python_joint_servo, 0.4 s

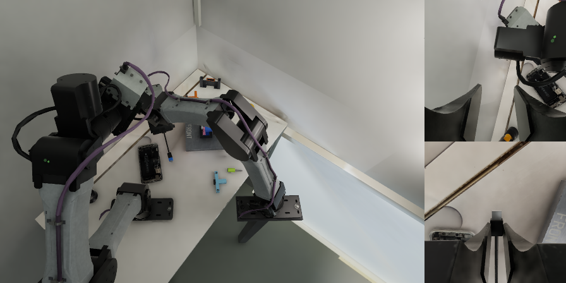R joints 57 116 85 -34 21 36, 280 152 51, 51 14 -85, 27 -96 1, 15. L joints -6 39 76 -68 0 34, 170 208 331, 86 -9 -51, -37 -79 -49, 42. Camera -192 -8 837, 47 -2 -88, -2 -100 1
right.servo_j([1.000, 2.024, 1.488, -0.596, 0.369, 0.635])
right.gripper.move(0.015)
left.servo_j([-0.108, 0.683, 1.327, -1.179, -0.008, 0.599])
left.gripper.move(0.042)

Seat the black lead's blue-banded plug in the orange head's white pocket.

right.servo_j([1.000, 2.018, 1.480, -0.584, 0.369, 0.636])
right.gripper.move(0.000)
left.gripper.move(0.041)
